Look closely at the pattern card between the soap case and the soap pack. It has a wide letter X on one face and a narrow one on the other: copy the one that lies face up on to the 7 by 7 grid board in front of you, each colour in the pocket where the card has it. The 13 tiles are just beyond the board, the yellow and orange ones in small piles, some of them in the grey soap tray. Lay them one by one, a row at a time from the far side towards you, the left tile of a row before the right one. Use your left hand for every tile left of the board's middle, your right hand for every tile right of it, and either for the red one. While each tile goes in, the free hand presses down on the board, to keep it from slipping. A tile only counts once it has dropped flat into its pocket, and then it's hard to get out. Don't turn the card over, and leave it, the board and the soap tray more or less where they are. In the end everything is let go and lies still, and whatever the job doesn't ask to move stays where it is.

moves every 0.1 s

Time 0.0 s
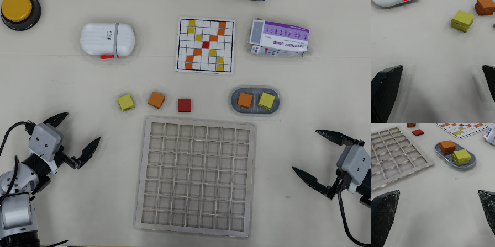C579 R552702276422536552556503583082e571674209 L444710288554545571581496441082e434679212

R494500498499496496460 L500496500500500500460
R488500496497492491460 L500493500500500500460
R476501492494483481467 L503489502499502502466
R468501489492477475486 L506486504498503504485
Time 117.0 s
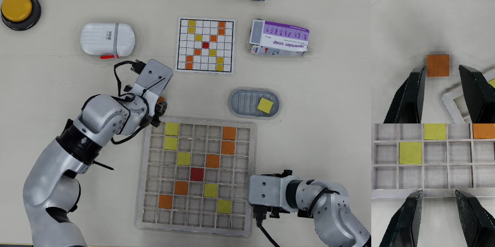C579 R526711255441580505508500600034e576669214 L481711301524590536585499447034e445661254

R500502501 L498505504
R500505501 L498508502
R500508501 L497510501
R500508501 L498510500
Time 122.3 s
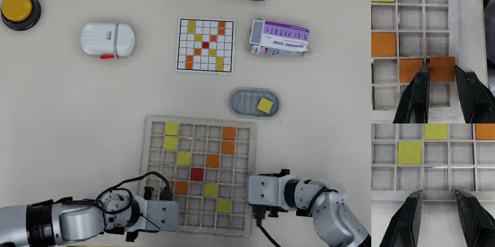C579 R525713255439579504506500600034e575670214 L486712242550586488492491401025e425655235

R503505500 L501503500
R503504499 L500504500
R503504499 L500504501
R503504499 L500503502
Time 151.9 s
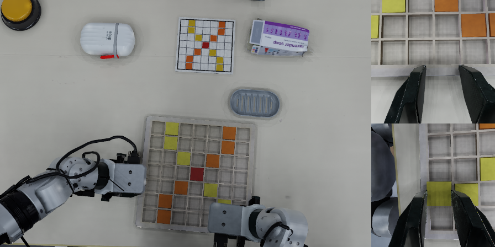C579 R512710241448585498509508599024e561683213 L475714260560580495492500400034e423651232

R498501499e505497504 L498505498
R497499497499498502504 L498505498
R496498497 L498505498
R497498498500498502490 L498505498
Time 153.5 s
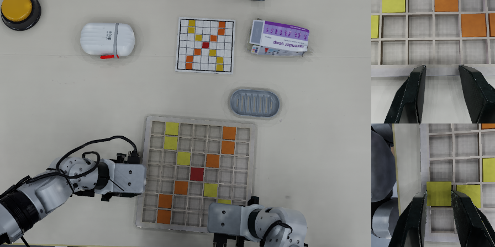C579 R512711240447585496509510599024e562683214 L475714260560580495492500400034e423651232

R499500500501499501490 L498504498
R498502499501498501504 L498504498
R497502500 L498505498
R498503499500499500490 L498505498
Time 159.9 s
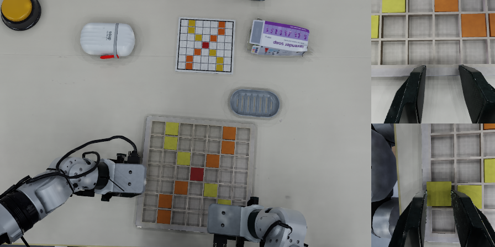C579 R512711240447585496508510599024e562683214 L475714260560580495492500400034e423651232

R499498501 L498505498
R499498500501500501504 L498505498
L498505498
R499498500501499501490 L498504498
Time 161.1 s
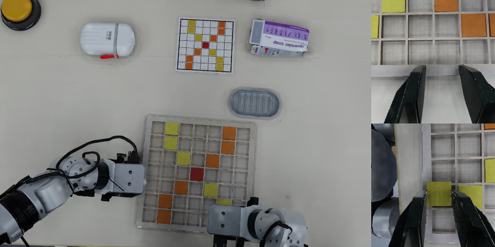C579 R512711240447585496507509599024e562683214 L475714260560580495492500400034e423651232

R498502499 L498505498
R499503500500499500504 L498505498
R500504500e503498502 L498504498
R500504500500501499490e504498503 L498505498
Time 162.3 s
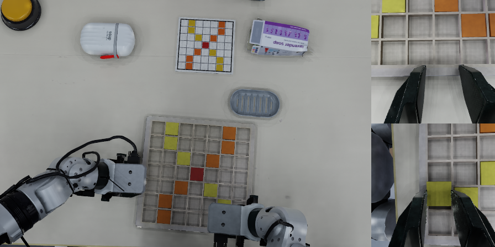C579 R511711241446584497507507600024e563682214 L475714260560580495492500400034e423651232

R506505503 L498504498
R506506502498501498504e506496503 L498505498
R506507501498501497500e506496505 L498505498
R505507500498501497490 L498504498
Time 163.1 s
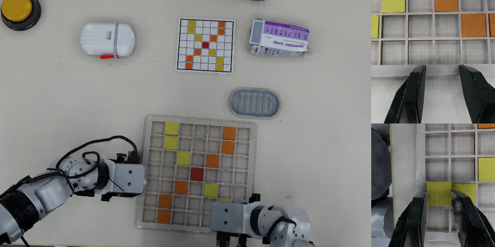C579 R512711242446584496506508599024e565681215 L475714260560580495492500400034e423651232

R503504500 L498504498
R503504501499501499504 L498505498
R503504501 L498505498
R503504501499501498490 L498505498
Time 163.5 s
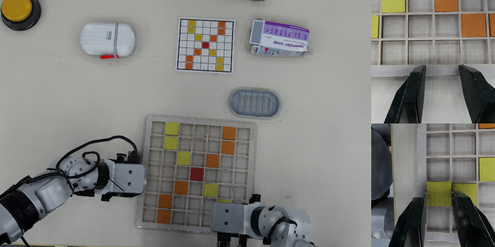C579 R513711241445584497506508600024e565681214 L475714260560580495492500400034e423651232

R503504501 L498504498
R503504500499501498504 L498504498
R502504500 L498505498
R502504500499501499490 L498505498
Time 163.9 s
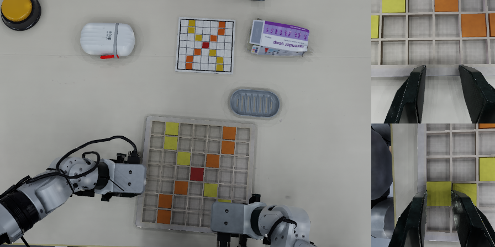C579 R513711241446584496506508599024e565681214 L475714260560580495492500400034e423651232

R502504500 L498505498
R502504500499501499504 L498505498
R502503501 L498505498
R501502500499500499490 L498505498
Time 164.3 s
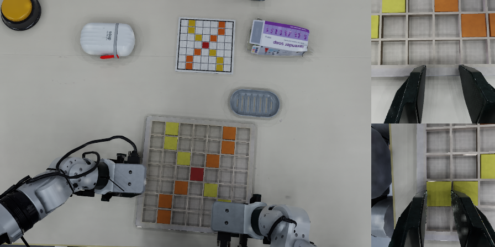C579 R513712241447584496506509599024e565681214 L475714260560580495492500400034e423651232

L498505498
R500500500500500500504 L498505498
L498505498
R500500500500500500490 L498505498
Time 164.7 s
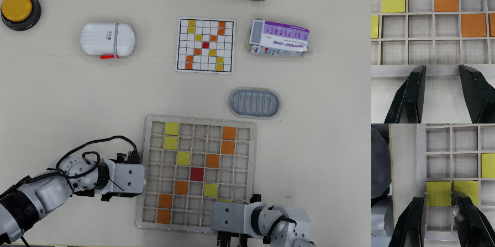C579 R513712241447585496507509599024e565681214 L475714260560580495492500400034e423651232

L498505498
R500500500500500500504 L498505498
R500500500500500500514 L498505498
R500500500500500500510 L498505498
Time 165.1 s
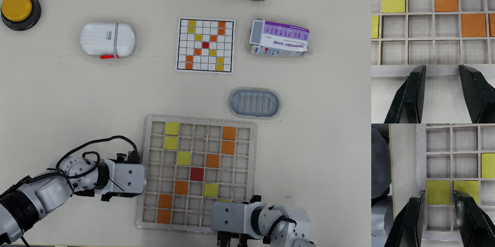C579 R513712241447585496507509599031e565681214 L475714260560580495492500400034e423651232

R500494500500500500505 L498505498
R500488500 L498504498
R511479507502500503500 L498505498
R524473517504501505500 L498505498
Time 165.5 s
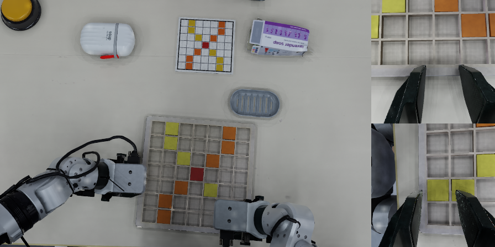C579 R515709243445584496508510599034e564681213 L475714260560580495492500400034e423651232

R546473532508500509500 L498501498
R556475539509499513500 L498497498
R555485538509500513500 L495488498
R546489533509500511500 L494480499499500499500
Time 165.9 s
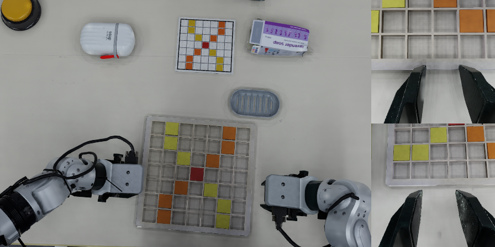C579 R533703255436576503507503600034e569677209 L473712260558581495493500400034e422648231

R527495518505500507500e513487501 L486475501499501495500
R513496508503500504500e512486500 L479474502499501491500
R503497503 L477479504500500491500
L480483504500500492500
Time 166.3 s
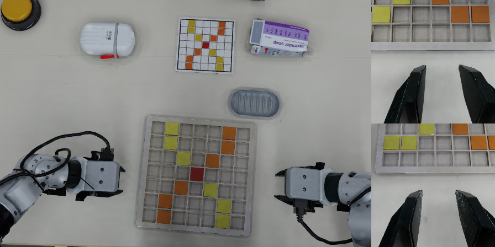C579 R537702258432573505507500600034e572674210 L465704260563577494492499400034e421643227

L490490503500500494500
Re506492500 L495495503500499497500
Re506493500 L499498502
hold
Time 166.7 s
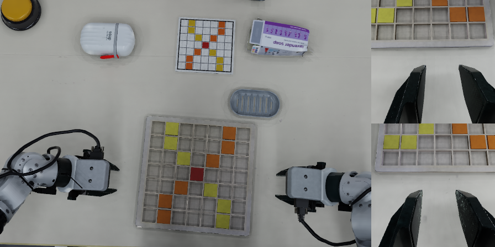C579 R538702258432573505507500600034e573672210 L464702260566575494491499400034e421642226

hold
hold
hold
hold
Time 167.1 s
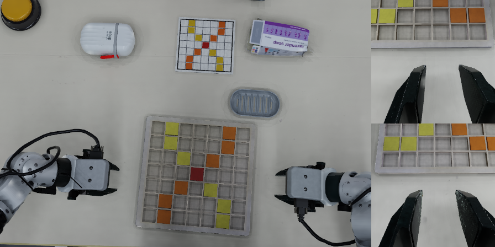C579 R537701258431573505507500600034e573672210 L464702260566575494492499400034e421642226

hold
hold
hold
hold
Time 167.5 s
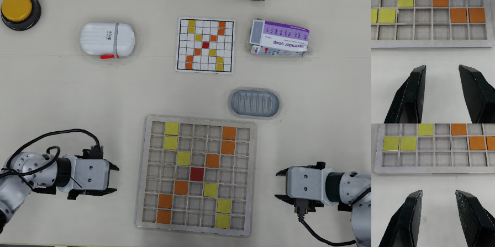C579 R537701258432573505507500600034e573672210 L464702260566575494492499400034e421642226

hold
hold
hold
hold
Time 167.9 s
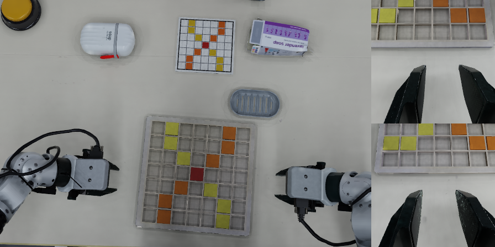C579 R538701258432573505507500600034e573672210 L464702260566575494492499400034e421642226

hold
hold
hold
hold
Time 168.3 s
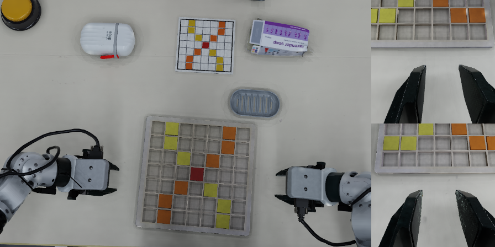C579 R537701258432573505507500600034e573672210 L464702260566575494492499400034e421642226

done
